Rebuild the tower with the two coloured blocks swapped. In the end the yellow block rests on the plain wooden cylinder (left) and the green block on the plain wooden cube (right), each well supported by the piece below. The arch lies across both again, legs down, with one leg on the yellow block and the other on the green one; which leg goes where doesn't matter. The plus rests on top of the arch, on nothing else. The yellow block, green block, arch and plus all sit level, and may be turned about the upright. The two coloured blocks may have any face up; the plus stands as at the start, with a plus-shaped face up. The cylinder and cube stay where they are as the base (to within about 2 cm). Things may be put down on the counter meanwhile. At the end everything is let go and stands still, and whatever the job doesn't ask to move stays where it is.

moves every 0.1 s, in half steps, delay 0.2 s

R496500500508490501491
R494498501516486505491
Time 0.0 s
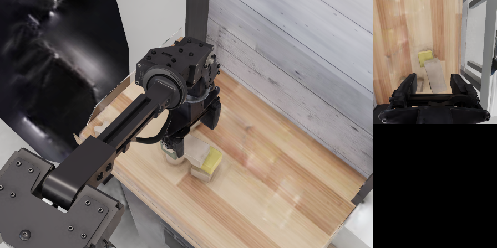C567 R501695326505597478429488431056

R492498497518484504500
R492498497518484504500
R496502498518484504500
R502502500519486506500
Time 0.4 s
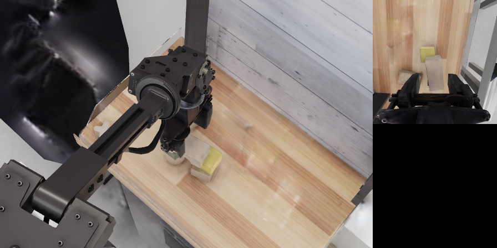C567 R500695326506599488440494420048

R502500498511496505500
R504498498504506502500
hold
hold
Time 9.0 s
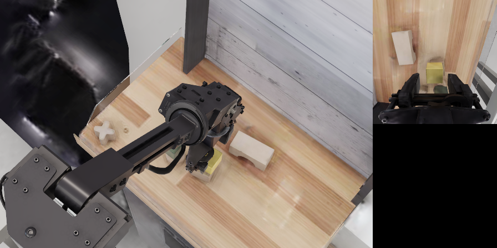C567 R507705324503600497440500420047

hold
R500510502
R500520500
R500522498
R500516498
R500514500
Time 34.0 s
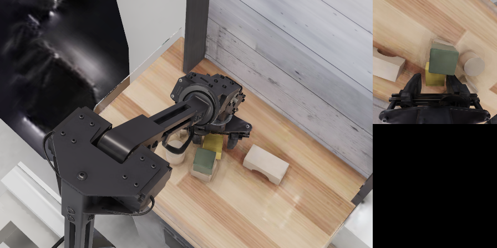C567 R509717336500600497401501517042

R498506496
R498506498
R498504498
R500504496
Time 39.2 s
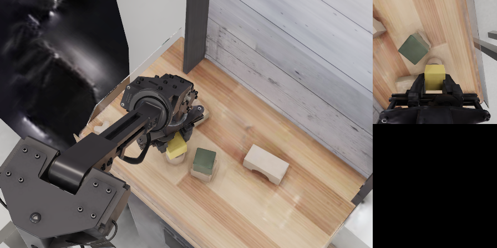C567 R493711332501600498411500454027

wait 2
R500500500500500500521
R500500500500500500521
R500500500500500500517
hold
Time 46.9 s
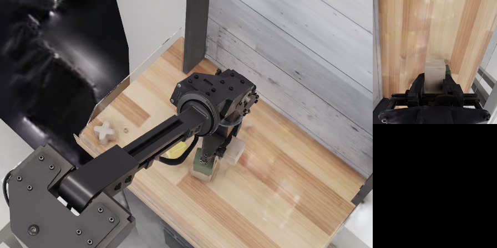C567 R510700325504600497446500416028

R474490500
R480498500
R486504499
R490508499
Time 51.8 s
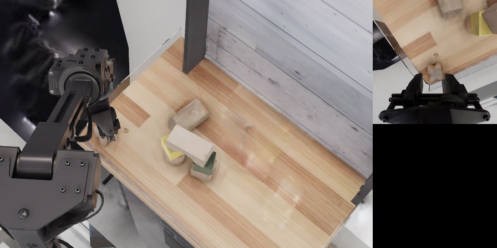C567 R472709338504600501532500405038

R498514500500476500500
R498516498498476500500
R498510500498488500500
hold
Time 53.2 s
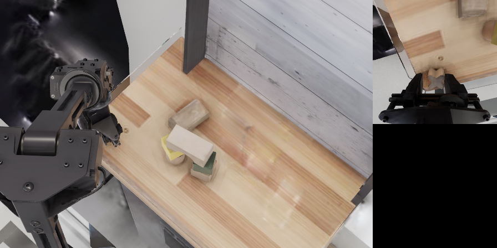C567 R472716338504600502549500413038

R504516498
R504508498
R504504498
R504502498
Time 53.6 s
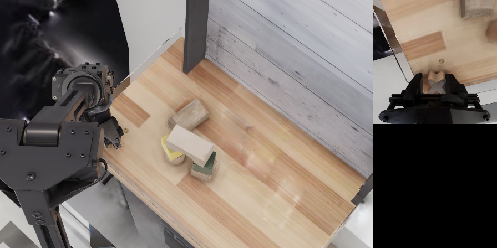C567 R472719338504600502549500413038

R504500498
R504500500
R504500498
R504500500
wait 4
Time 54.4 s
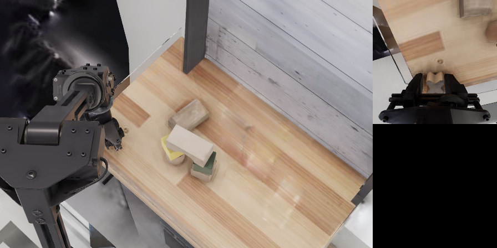C567 R472719338504600501549499413038

R500500500500500500463
R500500500500500500463
R500500500500500500476
R500500500500500500476
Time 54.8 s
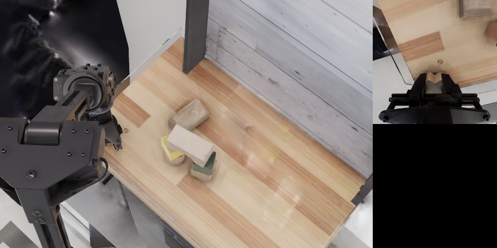C567 R472719338504600501549499413025

R500500500500500500476
R502470504
R505442506502500500490
R522422500
R542412494506500499490
R561420484506504499490
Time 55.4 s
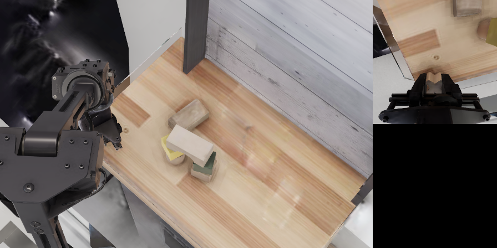C567 R473714337503600499550497413025

R572428479506506499490
R572442477504508500490
R568450480504508500490
R556462481
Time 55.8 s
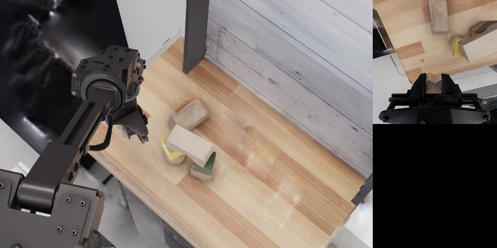C567 R484700333503600500550499414025

R553472483502506498490
R549480483
R543484484
R537484487
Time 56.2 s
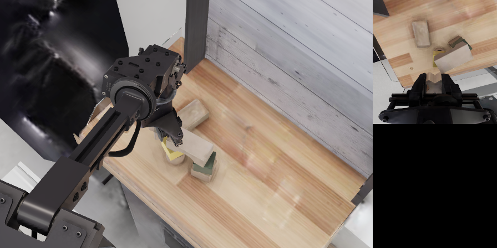C567 R495695330503600501549499413025

R525488490
R516498495
R512504495
R510508495
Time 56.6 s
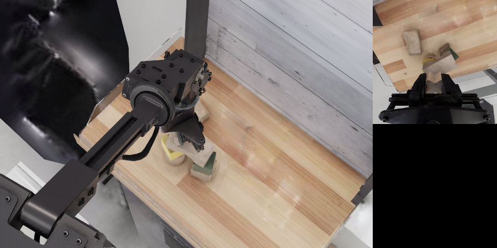C567 R501693328503600501548499412025

R510508495498502500490
R510512497
R510514495
R508510495
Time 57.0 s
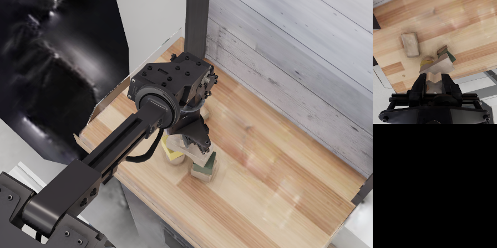C567 R502694327504600502547500412025

R504506496
R502504498
hold
hold
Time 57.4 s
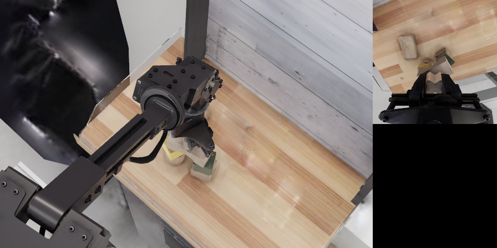C567 R503695327504600501547500412025

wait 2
R500506498
R500512500
R502516500
R500512500
R500506498
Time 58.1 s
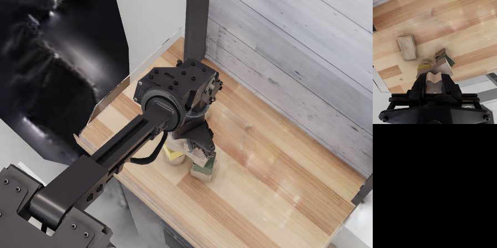C567 R504697327504600502547500412025

hold
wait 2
R500500500502500500523
R500500500502500500523
R500500498500500500518
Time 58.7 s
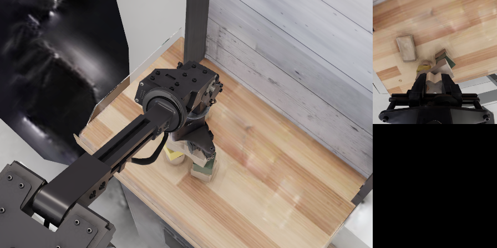C567 R504698327504600501547499412027

hold
hold
hold
hold
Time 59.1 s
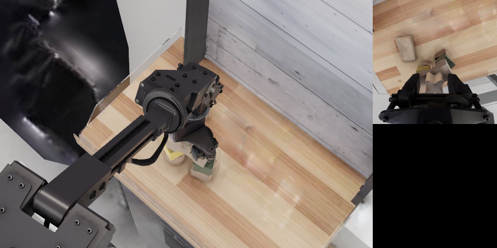C567 R504698327504600501547499412047

R500476502
R502454504
R500440500
R500432498
R486444479
R477456464
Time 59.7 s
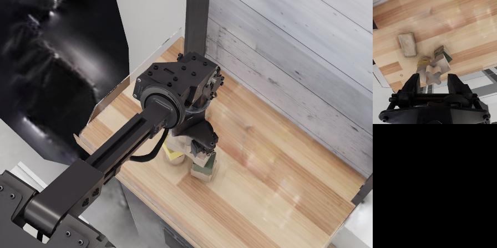C567 R503691326503600500547499412047

R481472474
R493488489
R498498496
R498498496
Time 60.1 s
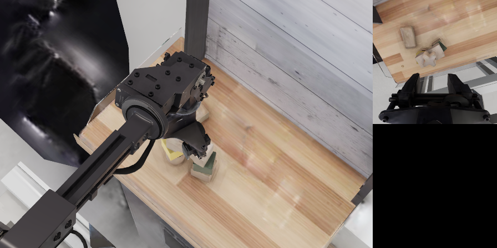C567 R501684322505600503547500412047

hold
hold
hold
hold
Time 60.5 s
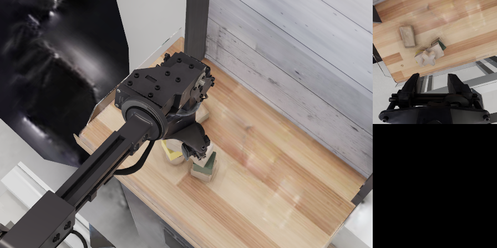C567 R501684322504600502547500412047

hold
hold
hold
hold
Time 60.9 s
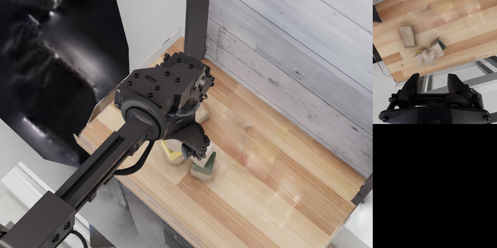C567 R501683321504600502547500412047

hold
hold
hold
hold
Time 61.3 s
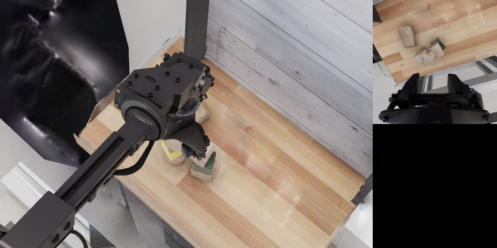C567 R501683321504600502547500412047

hold
hold
hold
hold
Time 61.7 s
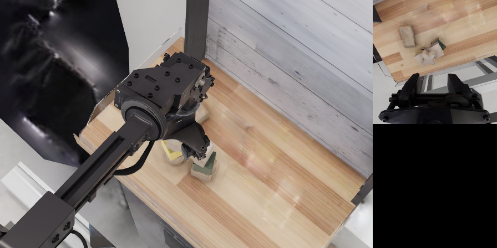C567 R501683321504600502547500412047

done
